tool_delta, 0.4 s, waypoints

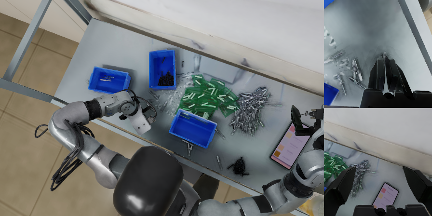R 284 691 105, 0 61 79, 100 5 -3, 82. L -219 887 111, 14 96 -22, -84 0 -54, 4. Camera 900, -16 97 17, 99 16 0

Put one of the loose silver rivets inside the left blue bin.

R500500500 L503500472501500500496
